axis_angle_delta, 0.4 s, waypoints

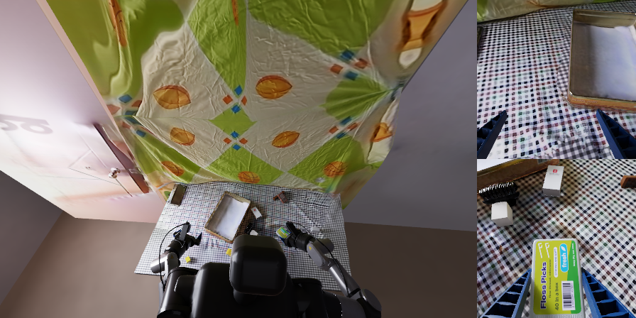R 365 -242 101, 45 45 -77, 70 -71 0, 55. L 337 312 125, 78 -21 -59, -24 -97 2, 101. Camera -62 17 1338, 63 4 -78, 7 -100 1

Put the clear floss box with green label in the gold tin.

right position: 5.3 14.6 0.8; rotation: 0.03 -0.04 1.00 7.2; gripper: 4.0
